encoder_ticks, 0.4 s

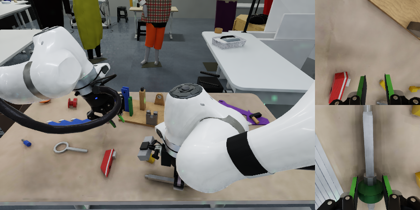R joints 37 -13 19 -152 4 138 -23, 226 -82 21, -1 -3 -100, 98 -21 0, 40. L joints -25 -18 -6 -147 -28 142 -30, 399 133 120, 11 -36 -93, 37 -85 37, 32. Camera -75 5 557, 79 -3 -61, -2 -100 2
2471,1900,2260,315,2097,3613,1782,40,1769,1846,1984,376,1733,3663,1708,32

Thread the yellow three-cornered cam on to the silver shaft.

2471,1900,2260,315,2097,3613,1782,0,1764,1880,1963,408,1674,3596,1544,32
